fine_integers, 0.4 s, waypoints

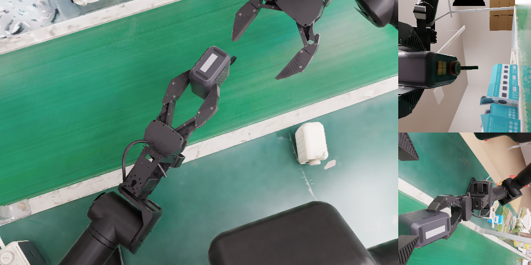R 406 -131 266, -36 73 -58, 89 45 2, 108. L 423 -40 215, 58 -78 24, 81 58 -8, 54. Camera 150 63 973, 22 -8 -97, -32 -95 0
40605,-13055,26585,-11739,-19367,-6313,10780,42345,-3997,21509,5690,12540,-8539,5420

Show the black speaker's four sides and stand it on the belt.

40635,-13079,26519,-11772,-19347,-6310,10780,42848,-4380,20309,4273,13992,-10722,1240
